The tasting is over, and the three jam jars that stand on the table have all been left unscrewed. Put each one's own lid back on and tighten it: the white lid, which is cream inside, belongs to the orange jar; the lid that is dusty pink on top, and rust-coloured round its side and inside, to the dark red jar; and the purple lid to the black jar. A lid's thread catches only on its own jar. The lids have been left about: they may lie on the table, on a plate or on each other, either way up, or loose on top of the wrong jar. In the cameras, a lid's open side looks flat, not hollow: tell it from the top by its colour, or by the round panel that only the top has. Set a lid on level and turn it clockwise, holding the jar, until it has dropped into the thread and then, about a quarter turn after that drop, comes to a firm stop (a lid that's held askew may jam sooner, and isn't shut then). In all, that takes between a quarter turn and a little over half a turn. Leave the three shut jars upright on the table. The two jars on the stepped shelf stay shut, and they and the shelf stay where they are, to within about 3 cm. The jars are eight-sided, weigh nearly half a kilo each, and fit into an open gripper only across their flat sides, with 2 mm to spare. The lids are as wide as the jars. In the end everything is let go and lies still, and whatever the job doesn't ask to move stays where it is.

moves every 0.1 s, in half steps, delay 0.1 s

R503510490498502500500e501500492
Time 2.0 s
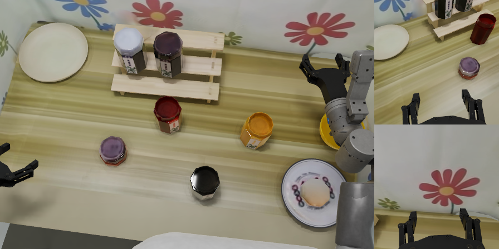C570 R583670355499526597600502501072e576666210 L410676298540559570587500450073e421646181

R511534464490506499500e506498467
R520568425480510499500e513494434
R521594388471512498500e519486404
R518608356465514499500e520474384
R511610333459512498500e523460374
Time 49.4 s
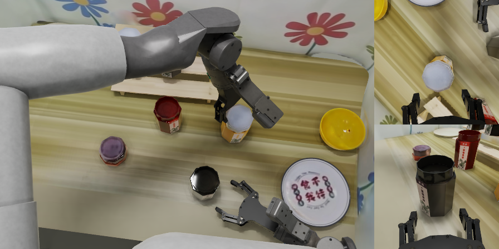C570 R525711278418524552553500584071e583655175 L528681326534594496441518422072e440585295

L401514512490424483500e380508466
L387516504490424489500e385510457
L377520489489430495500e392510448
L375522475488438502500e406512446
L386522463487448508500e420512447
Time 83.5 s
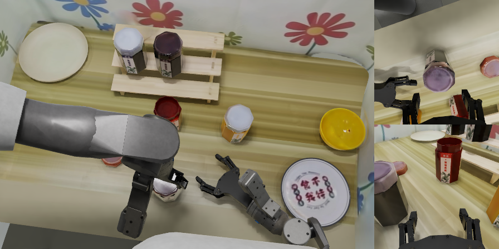C570 R515710297429525565568501574071e580660183 L488682283500600499407500537072e418576285

R500490516
R502490518
R502490516
R500492512
R497492508
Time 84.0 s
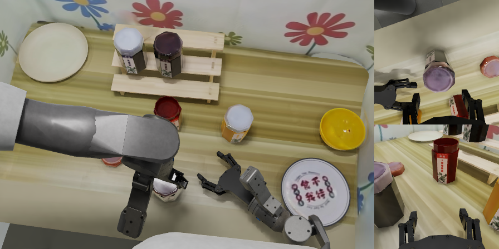C570 R515710299429525566568500573071e580660184 L488682283500600499407500537072e418576285

R497492506
R497490506
R497490506
R497492506
R499494504
hold
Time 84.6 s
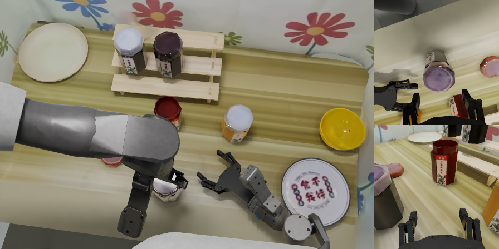C570 R515709299429525566568500573071e580660185 L488682283500600499407500537072e417577285

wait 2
L498508516502488498500e492512499
L486534558499456496500e473544498
L450568604498418498500e452578489
L391604618497392506500e438596476
L336624596494386517500e436594462
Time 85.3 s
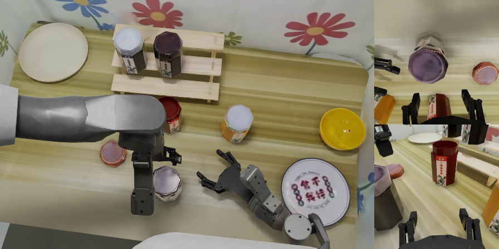C570 R515709300429524566568500573071e580661185 L481691298501600499400501496072e411586284

L317616552491402523500e446576459
L363578517493436519500e465548468
L442534502497474508500e486520486
L490508499
hold
